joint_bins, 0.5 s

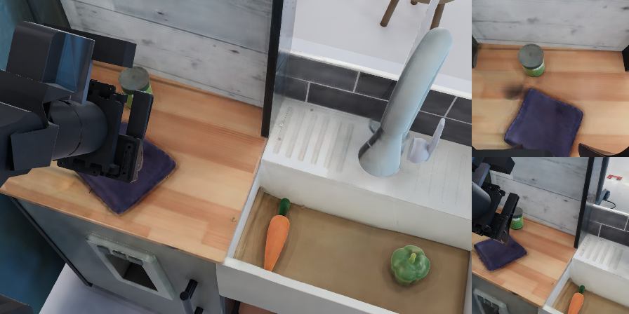R joints -2 62 30 -20 -2 -3, 253 -5 210, 62 1 -79, 3 -100 2, 69. Camera -10 -259 766, 49 17 -86, 32 -95 0

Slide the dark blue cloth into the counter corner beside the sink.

134 126 128 128 133 133 242
